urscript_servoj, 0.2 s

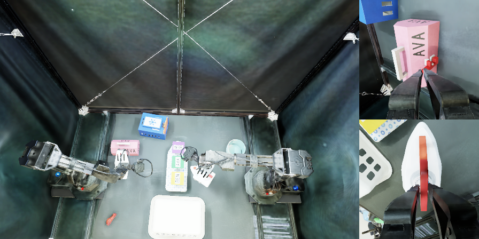R joints -6 -1 13 2 81 28, 20 -137 175, -3 -4 -100, 84 -55 0, 10. L joints -8 -16 55 44 66 -33, 113 279 100, 64 1 -77, -77 -1 -64, 0. Camera -220 6 1255, 43 -1 -90, 2 -100 2
servoj([-0.1043, -0.0261, 0.2183, 0.0343, 1.4065, 0.4867]) # right
rq_move(214) # right
servoj([-0.1408, -0.2788, 0.9651, 0.7635, 1.1542, -0.5815]) # left
rq_move(255) # left

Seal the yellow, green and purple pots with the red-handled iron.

servoj([-0.0412, -0.1102, 0.3157, 0.0482, 1.3897, 0.6360]) # right
rq_move(255) # right
